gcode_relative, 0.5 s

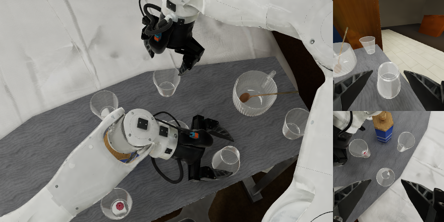R 464 -201 136, -13 23 -97, 87 50 0, 81. L 224 -243 48, -43 -75 -51, -87 50 0, 76. Camera 51 -10 967, 34 -15 -93, -41 -91 0

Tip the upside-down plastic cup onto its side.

T1 G91 G1 X0.0 Y0.0 Z0.0 A0.0 B0.0 C0.0 S81.4
T2 G91 G1 X0.3 Y-0.2 Z-0.3 A0.0 B-0.2 C0.0 S65.4
